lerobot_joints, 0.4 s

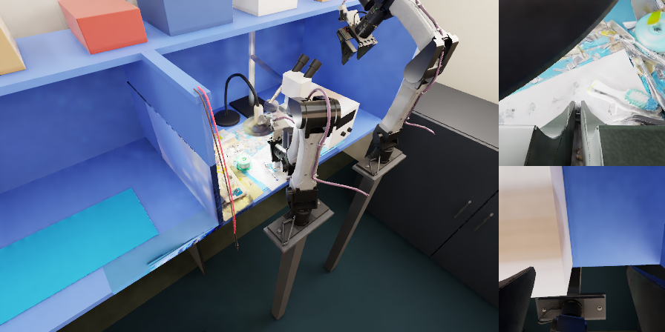R joints -12 84 111 -87 -5 -9, 274 -280 307, 50 -1 -86, -3 -100 -1, 87. L joints -31 93 6 67 -12 -6, 292 89 18, 89 -30 -33, -31 -95 3, 5. Camera -284 658 713, 56 -44 -70, -62 -79 0
{"right_j1.pos": -12.1, "right_j2.pos": 84.4, "right_j3.pos": 111.1, "right_j4.pos": -86.8, "right_j5.pos": -5.5, "right_j6.pos": -9.0, "right_grip.pos": 100, "left_j1.pos": -31.1, "left_j2.pos": 93.1, "left_j3.pos": 6.2, "left_j4.pos": 67.1, "left_j5.pos": -12.1, "left_j6.pos": -6.2, "left_grip.pos": 6}

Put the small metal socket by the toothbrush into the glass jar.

{"right_j1.pos": -12.1, "right_j2.pos": 84.4, "right_j3.pos": 111.1, "right_j4.pos": -86.8, "right_j5.pos": -5.5, "right_j6.pos": -9.0, "right_grip.pos": 100, "left_j1.pos": -31.2, "left_j2.pos": 92.6, "left_j3.pos": 5.8, "left_j4.pos": 68.0, "left_j5.pos": -12.1, "left_j6.pos": -6.7, "left_grip.pos": 0}
